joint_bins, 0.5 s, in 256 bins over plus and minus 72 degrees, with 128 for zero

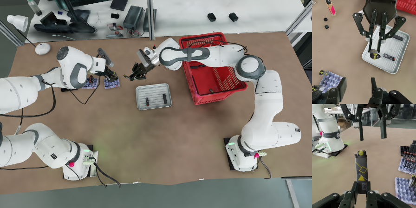R joints -1 68 68 -88 1 146 -81, 433 155 227, -35 80 -49, 92 39 -1, 19. L joints -44 -22 13 -152 -19 152 43, 417 254 287, 23 -41 -88, -85 -53 2, 46. Camera -175 15 1166, 41 -1 -91, -5 -100 -1

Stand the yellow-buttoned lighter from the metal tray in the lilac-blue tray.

128 128 128 128 129 128 128 1 115 142 133 132 113 139 141 135
